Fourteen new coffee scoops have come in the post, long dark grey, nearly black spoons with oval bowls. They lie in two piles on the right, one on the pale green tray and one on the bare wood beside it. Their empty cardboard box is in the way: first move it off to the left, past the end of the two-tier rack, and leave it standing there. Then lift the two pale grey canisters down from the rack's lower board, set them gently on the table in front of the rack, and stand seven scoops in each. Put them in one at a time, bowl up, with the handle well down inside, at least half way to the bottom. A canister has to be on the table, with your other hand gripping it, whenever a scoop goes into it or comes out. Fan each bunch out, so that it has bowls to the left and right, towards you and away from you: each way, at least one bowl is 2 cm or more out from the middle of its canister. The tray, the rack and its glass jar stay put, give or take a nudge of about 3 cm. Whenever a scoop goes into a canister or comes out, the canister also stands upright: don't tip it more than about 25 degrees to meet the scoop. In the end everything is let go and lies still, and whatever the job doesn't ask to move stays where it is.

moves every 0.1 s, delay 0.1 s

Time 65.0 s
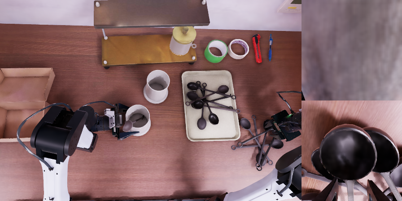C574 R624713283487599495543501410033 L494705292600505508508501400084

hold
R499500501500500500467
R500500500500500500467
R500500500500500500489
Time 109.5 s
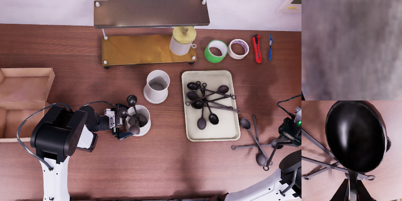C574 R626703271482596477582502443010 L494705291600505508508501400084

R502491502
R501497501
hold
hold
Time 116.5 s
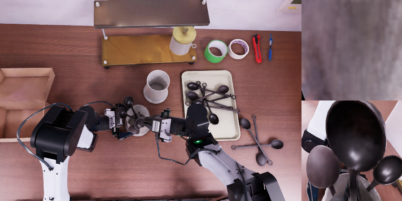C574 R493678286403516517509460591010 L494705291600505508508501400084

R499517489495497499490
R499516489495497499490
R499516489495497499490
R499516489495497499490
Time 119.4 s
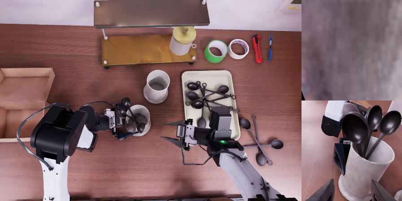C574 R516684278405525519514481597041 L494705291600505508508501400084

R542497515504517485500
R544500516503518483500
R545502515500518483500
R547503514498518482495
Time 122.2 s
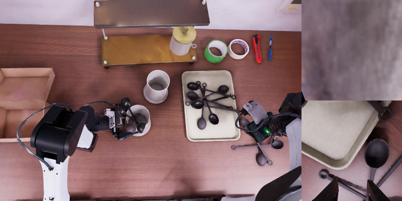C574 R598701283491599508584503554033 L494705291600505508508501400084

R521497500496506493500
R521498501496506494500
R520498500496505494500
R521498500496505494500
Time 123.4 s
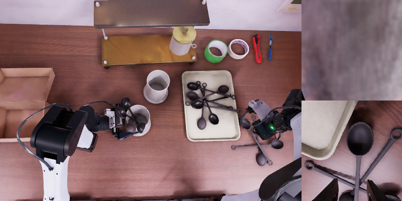C574 R605701283497600501587502549033 L494705291600505508508501400084

R505499500
R503500499
hold
hold
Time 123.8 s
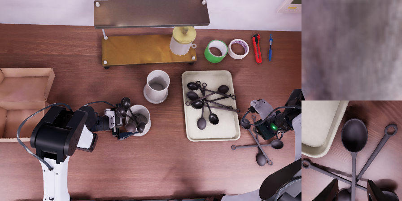C574 R606701282499600501588501547033 L494705291600505508508501400084

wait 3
R498513500
R497523499
R493530495
R492526493497500503500
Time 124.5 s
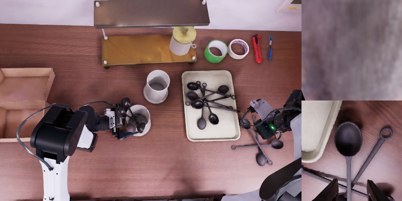C574 R607704283501600504588497547033 L494705291600505508508501400084

R493524494497499503500
R494521495497499502500
R494520495497499502500
R494519495497499502500
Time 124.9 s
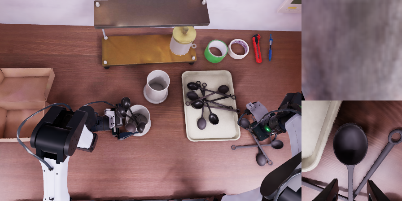C574 R607710283500600503588498547033 L494705291600505508508501400084

R495517496498499502500
R495516495498499502500
R494514495497499502500
R496513496497499502500
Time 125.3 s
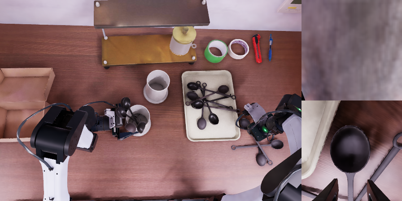C574 R607713283500600503588498547033 L494705291600505508508501400084

R499512497498499502500
R498510498
R498507497
R497506497
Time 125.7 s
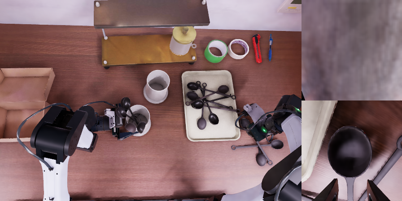C574 R607715283500600502588499547033 L494705291600505508508501400084

R497506498
R497506498
R497506497
R497505498
R497503498
R498502498
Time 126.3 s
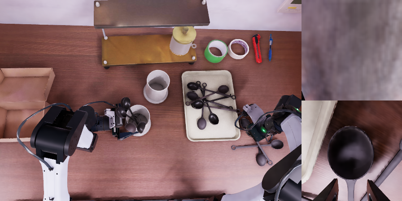C574 R607716282499600501588500547033 L494705291600505508508501400084

R498501499
hold
hold
hold
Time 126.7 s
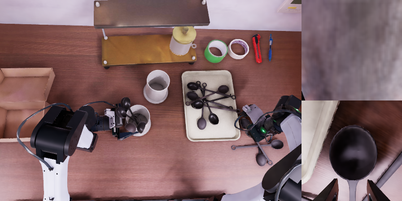C574 R607716282499600501588500548033 L494705291600505508508501400084

R499500500500500500467
R499500500500500500467
R499500500500500500489
R499500500500500500489
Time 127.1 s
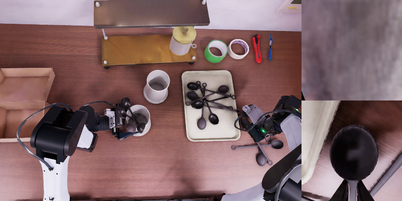C574 R607716282499600501588501548012 L494705291600505508508501400084

R499500500500500500489
R500497502
R502493503
R503487504
R504480506
R506470509
R506463510503501498490
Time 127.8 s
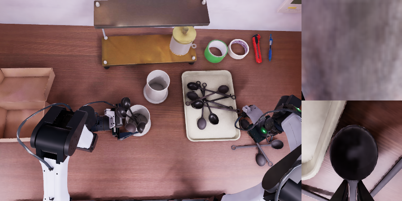C574 R606715281497600498588504548012 L494705291600505508508501400084

R505458509504500497490
R505454508506500496490
R506462509507500495490
R507472510507501495490
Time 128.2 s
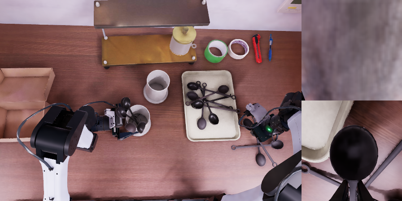C574 R605706280496600497588505548012 L494705291600505508508501400084

R506481509505501496490
R505483508504501497490
R505483508504500497490
R506484508505500497490
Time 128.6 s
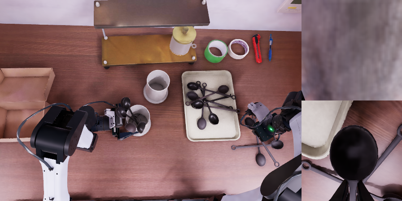C574 R606705281496600497588504548012 L494705291600505508508501400084

R505486507504501497490
R503490504503500498490
R501495502
hold
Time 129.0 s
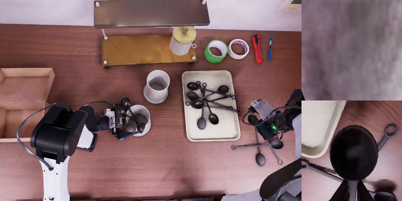C574 R607701283499600501588500548012 L494705291600505508508501400084

hold
hold
R490494501504501501490
R480488503509501501490
R464480503516502503490
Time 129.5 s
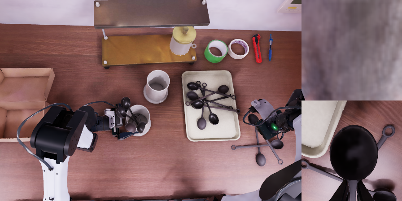C574 R606700283500600504588499547012 L494705291600505508508501400084

R451478505520502505490
R443477506521502508490
R442478506521502511490
R446483505518501513490
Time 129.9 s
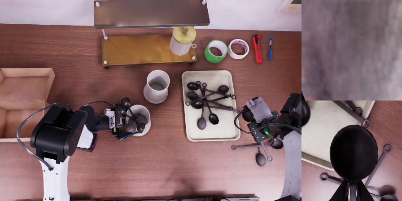C574 R593689285500596528588487545012 L494705291600505508508501400084

R450486504515501514490
R457492504512500513490
R458492503511499513490
R457491503511498514490
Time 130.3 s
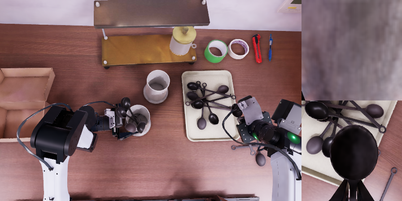C574 R579681288492588547589485543012 L494705291600505508508501400084

R461492502510498513490
R460492502509497514490
R458492502509496516490
R461494502507496515490
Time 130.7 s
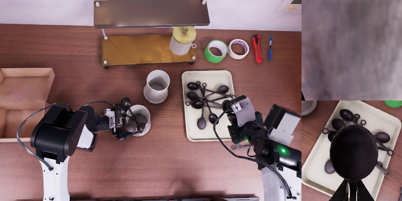C574 R568674290482578560589486544011 L494705291600505508508501400084

R460494501507495516490
R458494501507494516490
R462496500505494515490
R461496500505493515490
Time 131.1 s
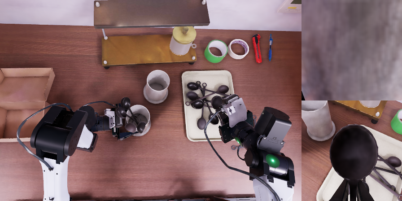C574 R556668292469566569587490548011 L494705291600505508508501400084

R459495501505492516490
R464499499503492515490
R463498498502491515490
R460498499502490516490
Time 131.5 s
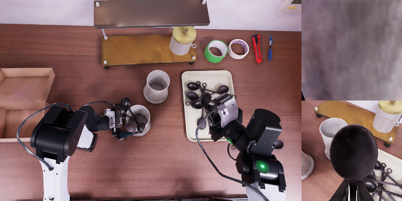C574 R545662294456552573584494555011 L494705291600505508508501400084

R464500498501490514490
R464501498499489514490
R461499499500488515490
R466502499499489513490
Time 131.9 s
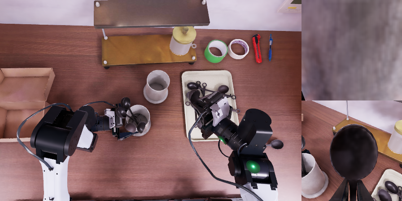C574 R532655296440536572576498565011 L494705291600505508508501400084

R465507497496488513490
R462506499496486513490
R467508499496488511490
R466509498495487511490
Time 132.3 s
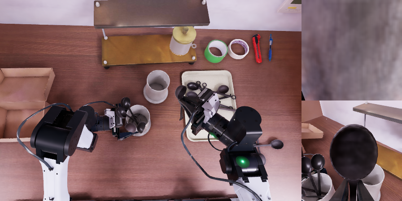C574 R521651297427524564566503575011 L494705291600505508508501400084

R463506499496485512490
R469509499494487509490
R467510498493485509490
R463502500496483510490
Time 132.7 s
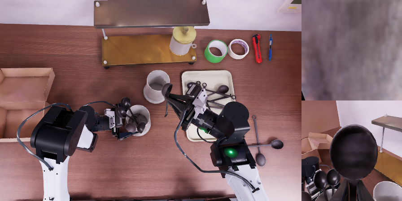C574 R512649298418515555556506582011 L494705291600505508508501400084

R469503500496486508490
R467500500496485507490
R463493501499483509490
R469496502498485507490
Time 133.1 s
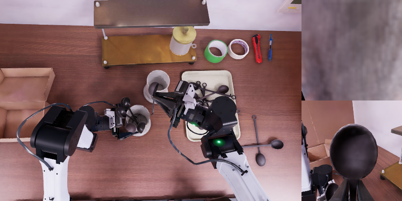C574 R502647298409506541542508591011 L494705291600505508508501400084

R479518502492490505490
R486533502491493504490
R490547503488495503490
R494560501484497502490
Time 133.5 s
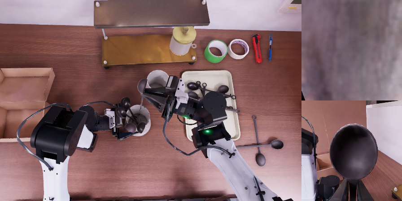C574 R495647300405498531531508595011 L494705291600505508508501400084

R497564500483498501490
R498561500483499501490
R499547499486500500490
R500542499487500500490
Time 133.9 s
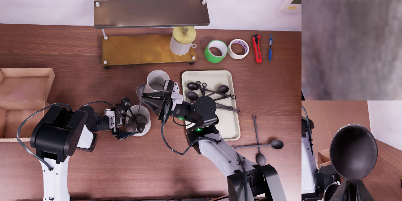C574 R494661301404498529528519594011 L494705291600505508508501400084

R500538499489500501490
R500541499489500501490
R501539498488500500490
R501533498489500499490
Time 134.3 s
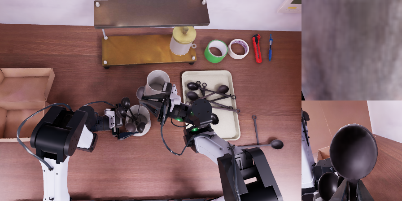C574 R494669301404497529527524593011 L494705291600505508508501400084

R502529498491500499490
R502527498492501500490
R501527497492501500490
R501528497492501499490
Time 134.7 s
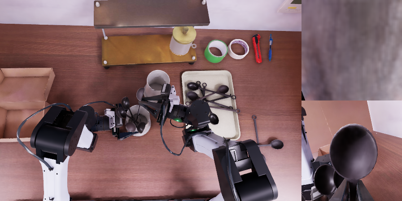C574 R494673301404497528527527593011 L494705291600505508508501400084

R502528498492501499490
R502526498492501499490
R502523497493501499490
R502519497494501499490
